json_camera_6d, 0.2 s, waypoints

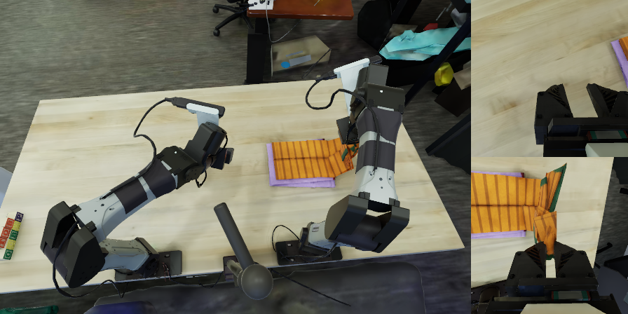R 357 -50 751, 33 22 92, 92 -27 -27, 12. L -60 -30 812, 17 -23 96, 96 24 -12, 39. Camera 851, -1 -48 -87
{"right": {"position": [0.357, -0.050, 0.751], "rotation": [-0.185, -0.939, 0.290, 0.924, -0.267, -0.274], "gripper": 0.012}, "left": {"position": [-0.060, -0.030, 0.812], "rotation": [0.207, -0.943, -0.262, 0.963, 0.244, -0.116], "gripper": 0.039}}

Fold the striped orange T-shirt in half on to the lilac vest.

{"right": {"position": [0.349, -0.053, 0.740], "rotation": [-0.114, -0.949, 0.293, 0.894, -0.227, -0.387], "gripper": 0.000}, "left": {"position": [-0.057, -0.028, 0.808], "rotation": [0.237, -0.929, -0.284, 0.942, 0.291, -0.166], "gripper": 0.039}}
